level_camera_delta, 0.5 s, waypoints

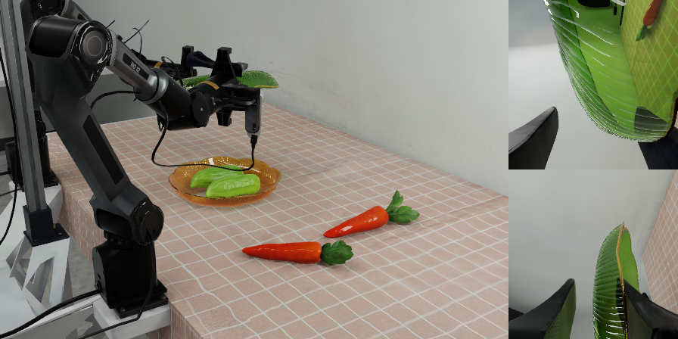R -26 258 1172, 39 -6 92, -2 100 8, 35. L -87 314 1368, 91 5 -40, -2 100 7, 67. Camera 543, 0 36 93, 100 0 0

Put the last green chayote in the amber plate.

R504571507474496491514 L500538502507493502499
